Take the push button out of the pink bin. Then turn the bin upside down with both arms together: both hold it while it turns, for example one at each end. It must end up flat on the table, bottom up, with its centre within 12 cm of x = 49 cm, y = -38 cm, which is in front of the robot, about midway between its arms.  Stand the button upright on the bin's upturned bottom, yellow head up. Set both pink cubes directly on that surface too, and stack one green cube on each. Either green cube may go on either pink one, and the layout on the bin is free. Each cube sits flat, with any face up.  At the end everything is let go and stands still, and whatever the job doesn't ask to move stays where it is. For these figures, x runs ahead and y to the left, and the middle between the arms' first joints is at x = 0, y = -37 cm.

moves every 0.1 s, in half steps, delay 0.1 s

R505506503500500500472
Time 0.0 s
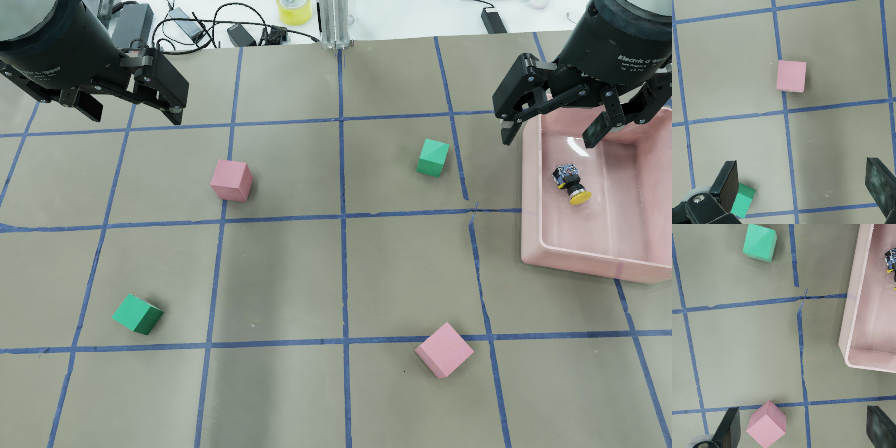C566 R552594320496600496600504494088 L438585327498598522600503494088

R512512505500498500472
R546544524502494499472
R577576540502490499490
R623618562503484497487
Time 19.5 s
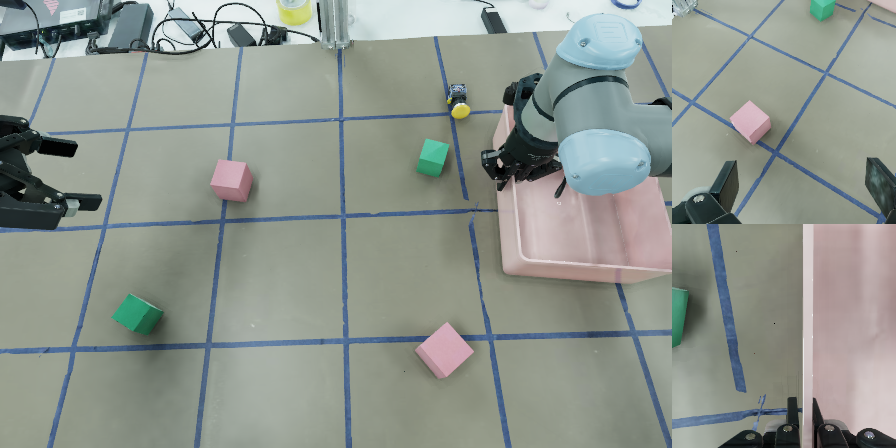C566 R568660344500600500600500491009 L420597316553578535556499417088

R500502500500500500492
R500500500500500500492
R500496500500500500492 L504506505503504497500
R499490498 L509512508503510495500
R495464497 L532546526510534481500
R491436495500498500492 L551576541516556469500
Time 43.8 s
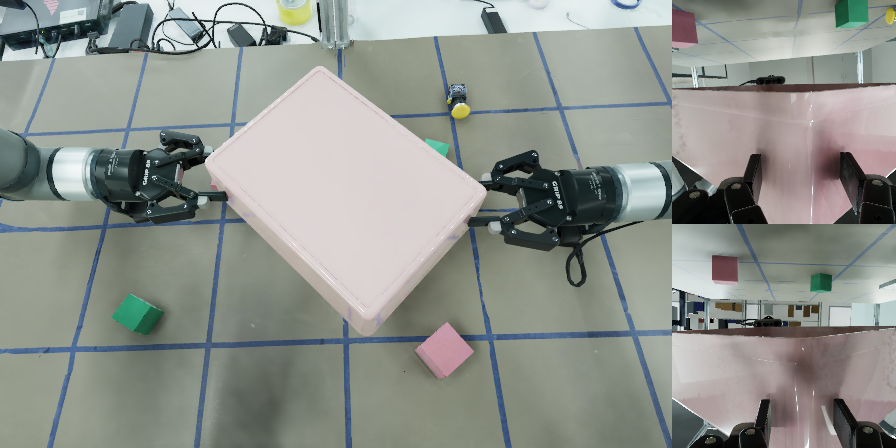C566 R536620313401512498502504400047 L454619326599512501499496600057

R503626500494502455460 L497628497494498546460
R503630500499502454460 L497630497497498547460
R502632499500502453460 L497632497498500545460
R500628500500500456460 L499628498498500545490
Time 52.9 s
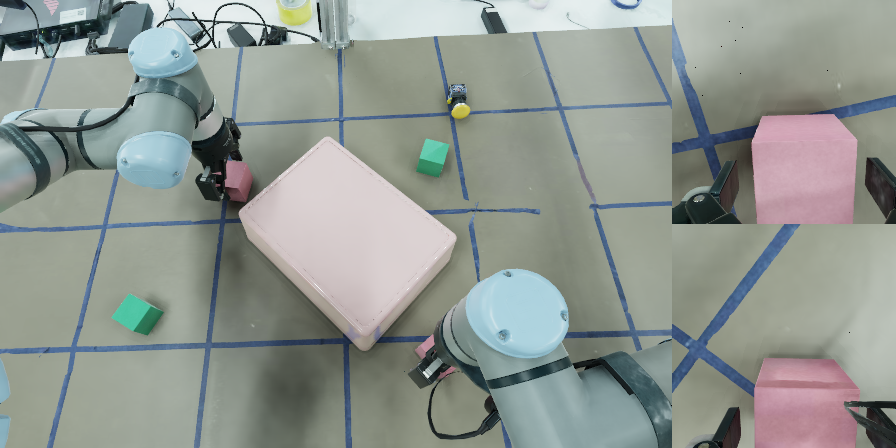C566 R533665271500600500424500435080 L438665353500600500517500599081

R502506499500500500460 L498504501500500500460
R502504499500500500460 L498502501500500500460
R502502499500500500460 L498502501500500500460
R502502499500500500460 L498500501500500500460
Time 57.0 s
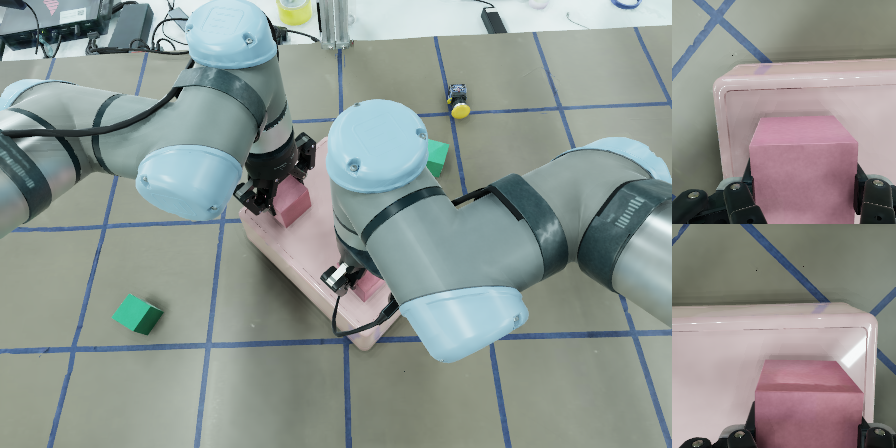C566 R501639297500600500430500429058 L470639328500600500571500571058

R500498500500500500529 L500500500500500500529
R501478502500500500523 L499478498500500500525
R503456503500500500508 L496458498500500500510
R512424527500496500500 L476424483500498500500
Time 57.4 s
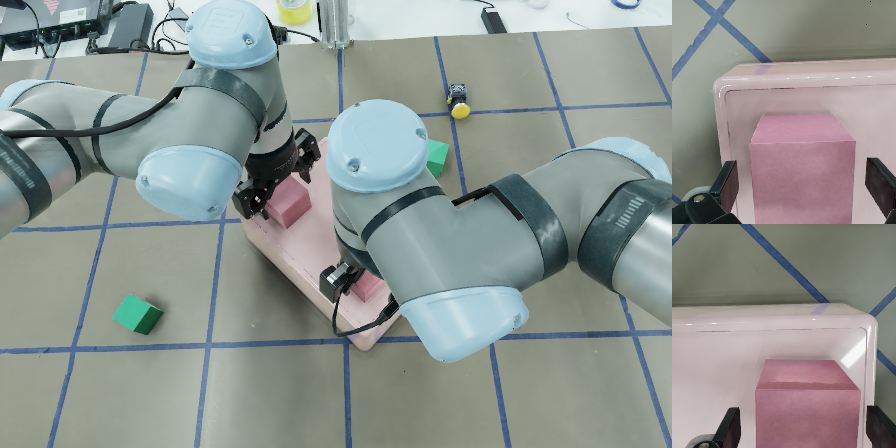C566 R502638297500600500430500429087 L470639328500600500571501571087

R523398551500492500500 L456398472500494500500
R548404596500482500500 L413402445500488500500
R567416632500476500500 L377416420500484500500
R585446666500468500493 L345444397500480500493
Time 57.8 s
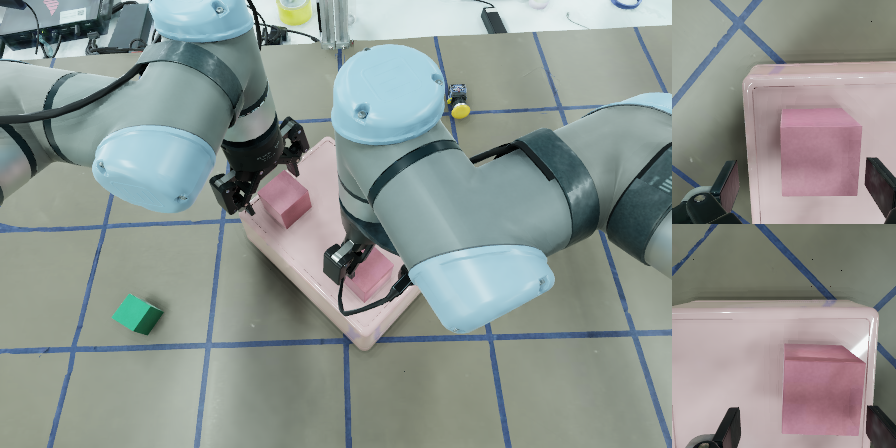C566 R504628302500600500432500426088 L465629324500600500569501572087

R595472688500464500493 L325468382500476500493
R602510703500462500493 L313506374500474500493
R606542711500462500490 L307536369500474500490
R608592714501460502500 L304584366502474499500
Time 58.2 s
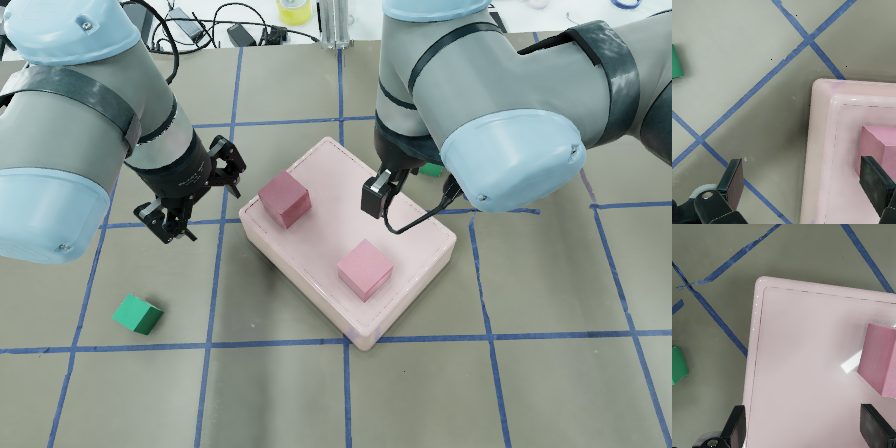C566 R515624324500600500444500417081 L445624311500600499562501578081

R608630714501460502500 L304624366503474500500
R601660699501462502500 L316656374503476500500
R594678684500466500500 L330676381500476500500
R573664642500474500500 L367662405500482500500
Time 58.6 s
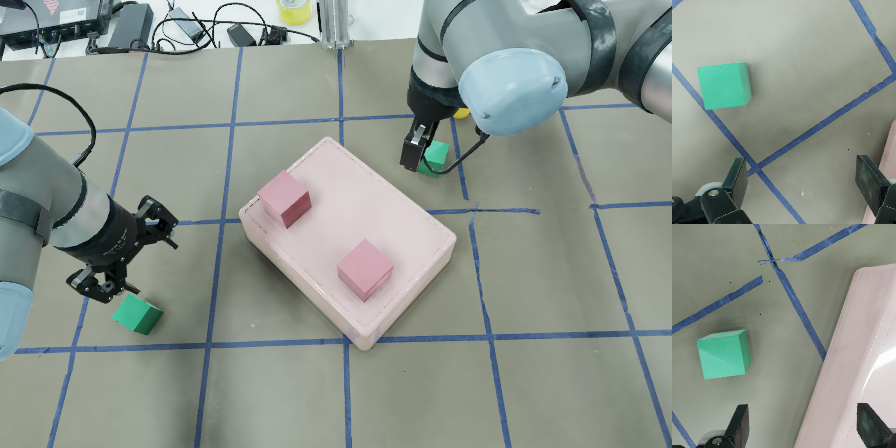C566 R527638349500600500458500409077 L421637296500600500553500585077

R552644605500482500500 L401644426500486500500
R533602566500488500500 L438602453500492500500
R521566538500494500500 L464570472
R511538520 L482540484
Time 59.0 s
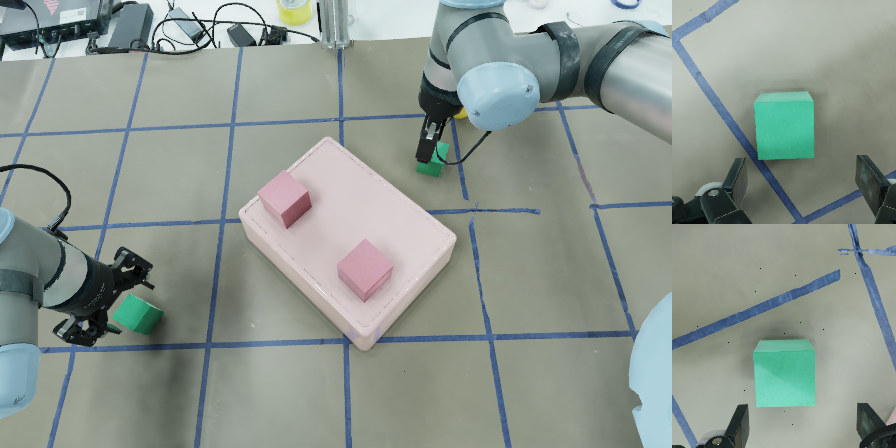C566 R534655363500600500466499406077 L408655286500600500548500588077

R506520511 L491522492
R502510506 L495510497
R501504504 L499504498
R503502503
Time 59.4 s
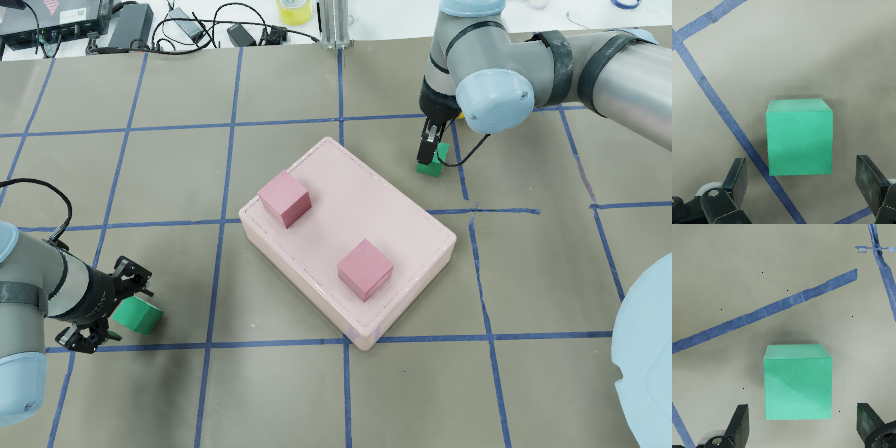C566 R535658364500600499467499406077 L406658285499600500547500588077

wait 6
R509506498 L489508506
R519514495 L480514511
R522534495 L479534512
R522554492 L482552512
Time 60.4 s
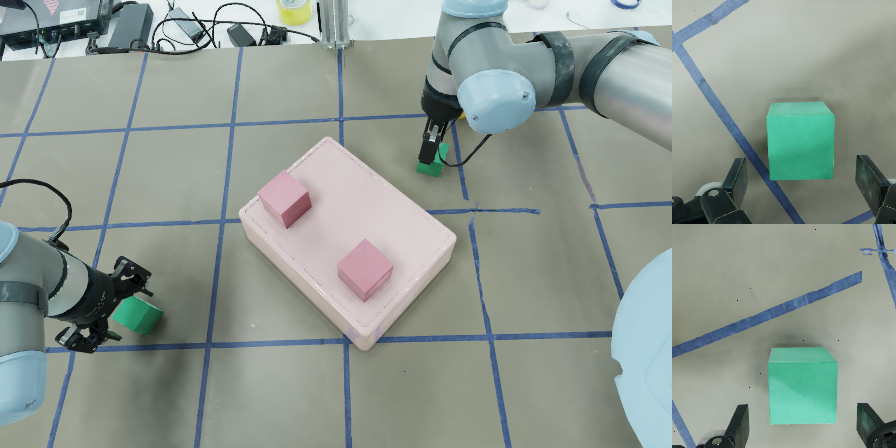C566 R536659365500600500467500406077 L405659285500600500547500588077

R516554494 L488552507
R509552495 L493548504
R505538496500498500460 L496536501500498500460
R502526496500498500460 L498524501500498500460
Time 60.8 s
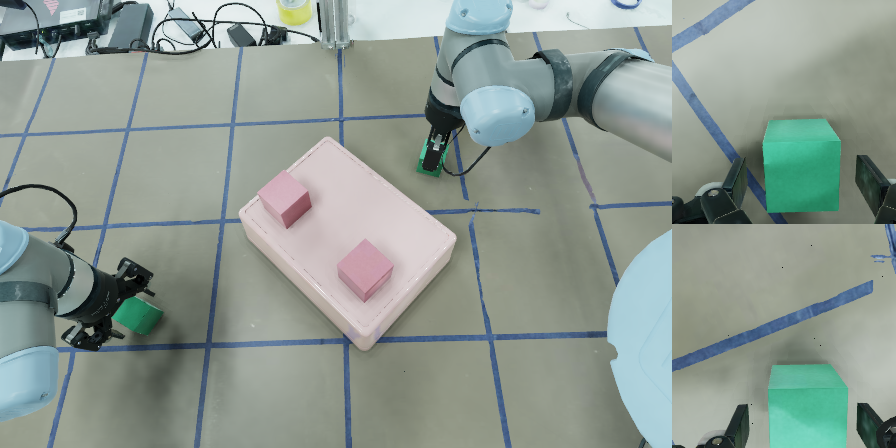C566 R538665364500600500467500406077 L403665287500600500547500588077

R500516497500498500460 L500514500500498500460
R500510497 L500508500
R500506497500500500460 L500504500500500500460
R500504497500500500460 L500502500500500500460
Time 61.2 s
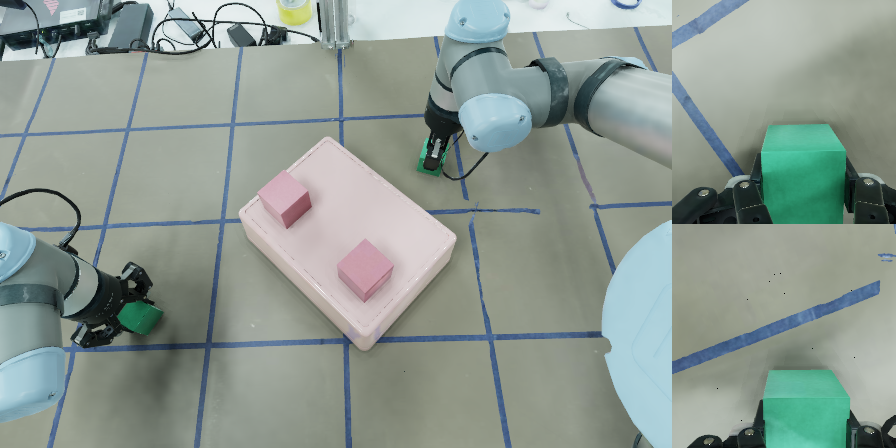C566 R538667364500600500468500405049 L403667287500600500546500589048

R500504497500500500460 L500502500500500500460
R500502497500500500460 L500500500500500500460
L500500500500500500460
hold
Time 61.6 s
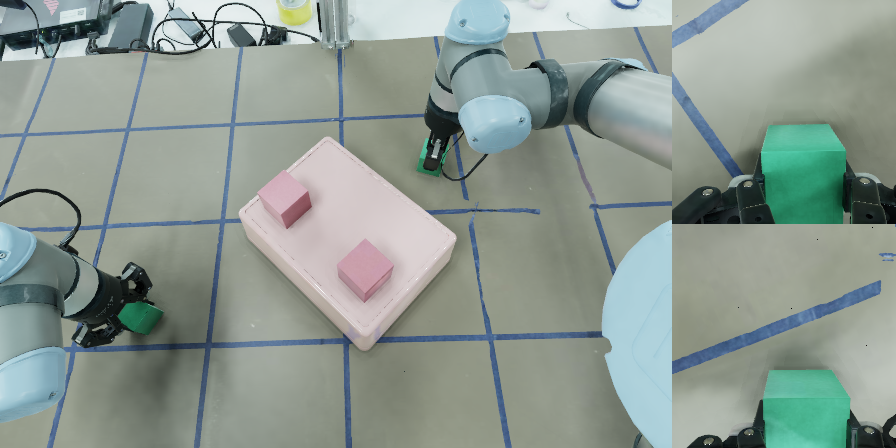C566 R538667364500600501468500405049 L403667287500600500546500589047

hold
R500496497 L500494500
R500490497 L500488500
R493458498497504500490 L514456507500502500490
R485426497 L527424517
R462376492500514500490 L566380542500508500490
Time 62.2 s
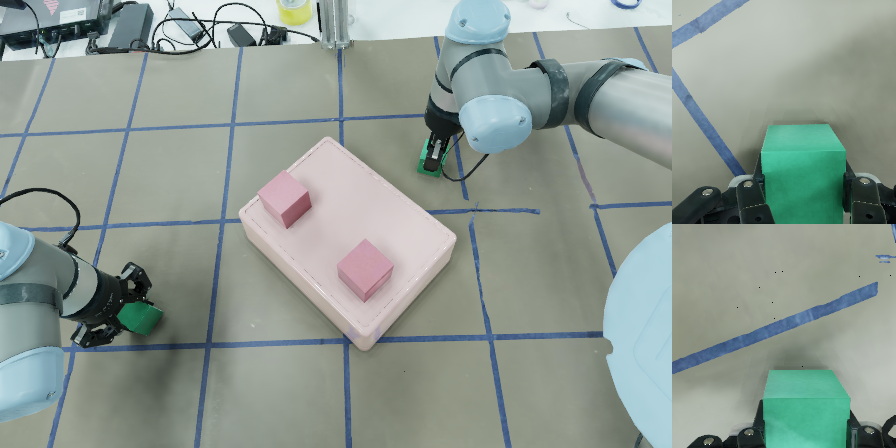C566 R538666364500600500467500405049 L404666287500600500546500589047

R440338484500520500490 L600344562500514500490
R416314455500528500490 L641318586500518500490
R402298428500532500490 L669302602500522500490
R392290384500536500490 L690302611500524500490
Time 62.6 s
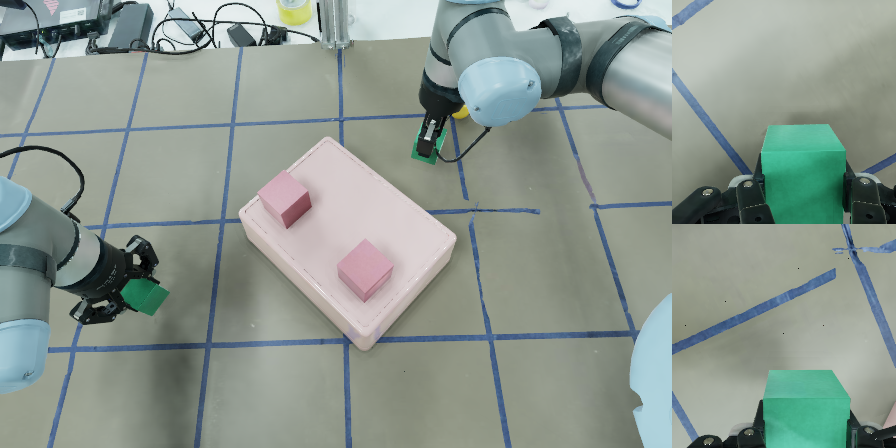C566 R532650362500600499460499408049 L414650294500600500551500586047

R387288350501538502490 L701308615500526500490
R386306304503540500490 L705344617500526500490
R386326267503540500490 L709376618500528500490
R391384232500538500490 L705418617500526500490
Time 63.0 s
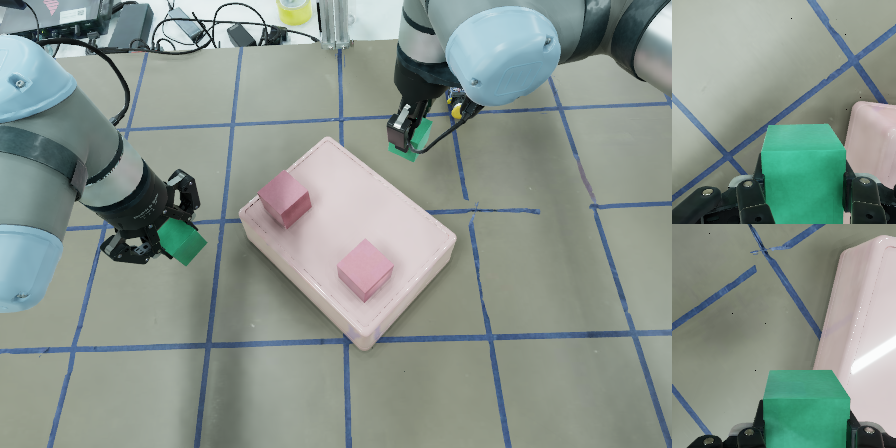C566 R519626345499600500447499415049 L437627308500600500559500581047

R398438209500538500490 L701452615500526500490
R416504237500530500490 L671480598501522502490
R434552272500526500490 L643500582501518502490
R457564344500516500490 L598524556501512502490
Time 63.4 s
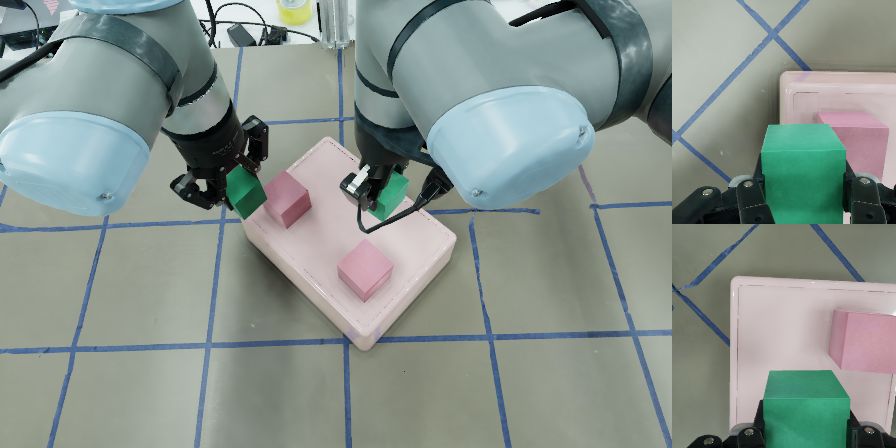C566 R507616317499600500435499424049 L458620321500600500567500575047

R474562399500510500490 L563542536500508500490
R486542445 L535540520
R493526472 L519530510
R497512487 L509518505
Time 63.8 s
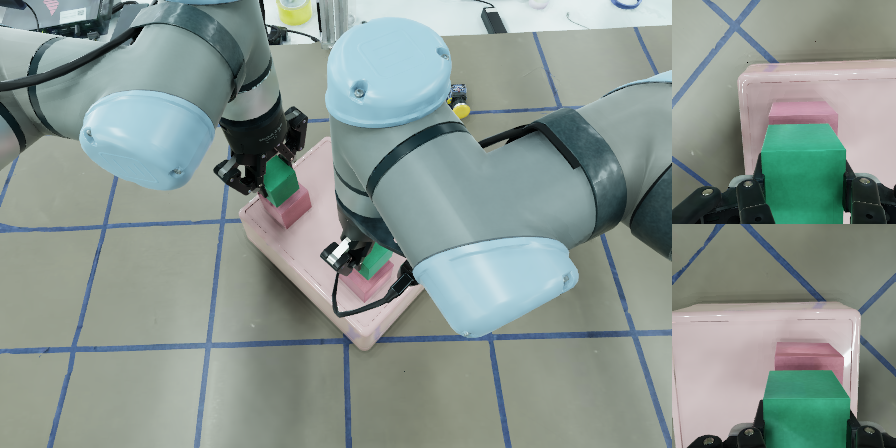C566 R502624298500600499430499428049 L469624327500600500570500571047

R498504494 L504510502
L503504500
hold
R499496498
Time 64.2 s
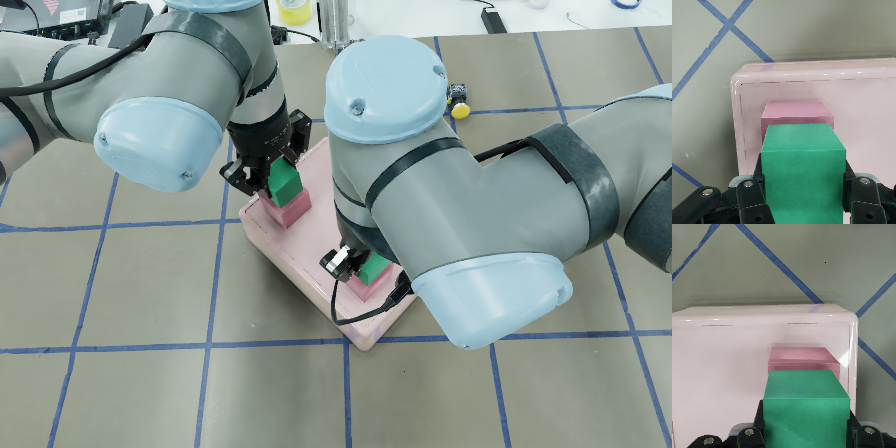C566 R502625297500600499430499429049 L470626328500600500571500571047

hold
hold
hold
hold
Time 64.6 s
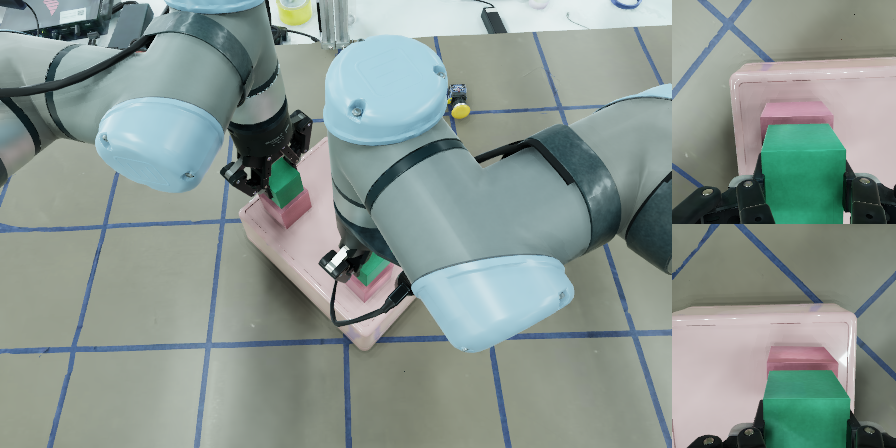C566 R502625297499600500430499429049 L470626328500600500571500571047

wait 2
R500502500500500500531 L500500500500500500533
R500504500500500500531 L500502500500500500533
R500502500500500500531 L500502500500500500533
R498500501500500500531 L500500500500500500533
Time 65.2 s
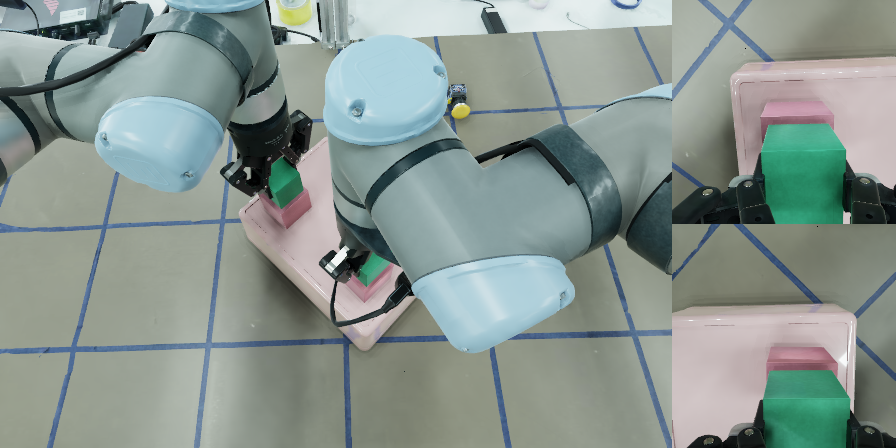C566 R502625297500600500430499429053 L470626328500600500571500571049

R501480502500500500524 L497480500500500500529
R503458503500498500509 L496460498500500500514
R516426526496482495500 L471422496
R530400546494466492500 L447392492
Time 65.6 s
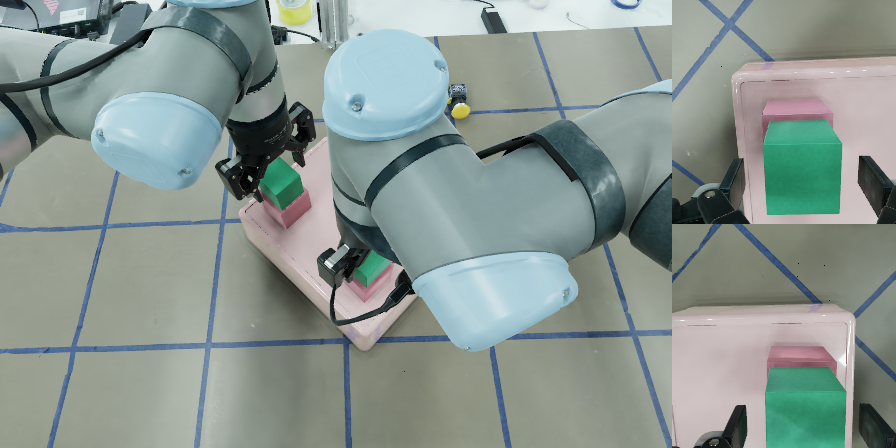C566 R502623297500600499430499428080 L470624328500600500571500571080

R558406589489434483500 L396390484
R580420626487408475500 L354396477
R601446658485384466486 L321426474
R615468680487368459486 L301452469
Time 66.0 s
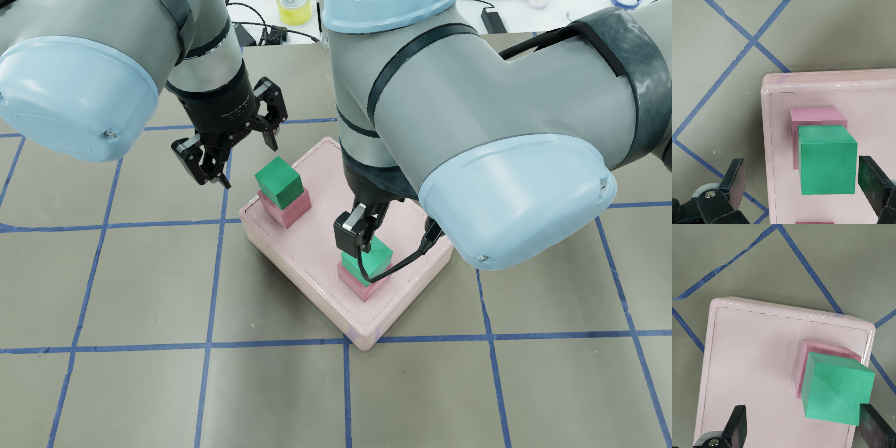C566 R508612306506600497449500414080 L460611326500600500571500571080

R623486694492358455486 L318476471
R628496703496352451490 L341490473
R629522707503350451500 L387496479
R629546710512350451500 L426500486
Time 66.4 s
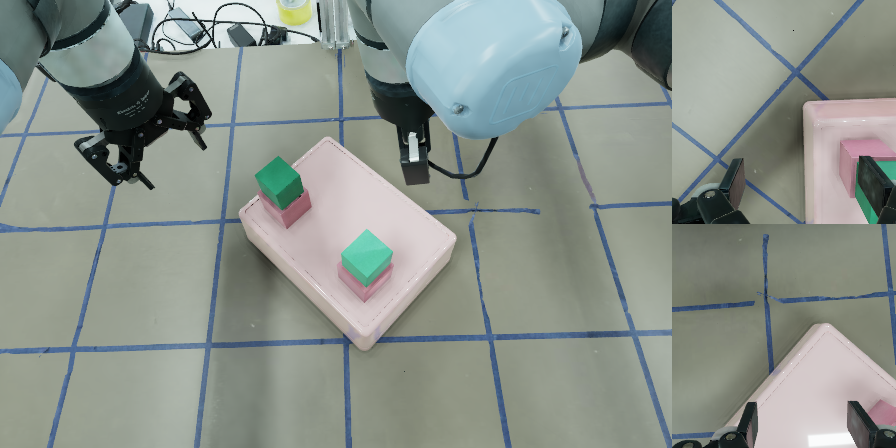C566 R522609329524597503505502400066 L438607323500600500571500571080

R628590713520350452500 L458500490
R630628712526350456500 L479502494
R630664714534348459500 L490502498
R632688717542344463500 L496502498
